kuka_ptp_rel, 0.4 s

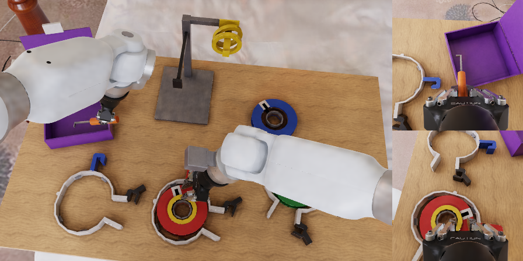R joints 47 67 -99 96 71 -23 -30, 426 46 148, -5 42 -91, 99 12 0, 24. L joints -62 -76 126 -75 126 -35 -59, 560 275 206, 0 33 -94, 99 10 3, 17. Camera 151 -32 1072, 44 7 -90, 17 -99 0

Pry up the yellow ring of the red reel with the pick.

R: PTP_REL {A1 1.27, A2 1.01, A3 -1.75, A4 0.01, A5 1.49, A6 1.38, A7 0.48}
R: GRIP(25.0)
L: PTP_REL {A1 4.48, A2 -2.48, A3 3.69, A4 7.18, A5 3.79, A6 3.63, A7 -2.66}
L: GRIP(0.0)
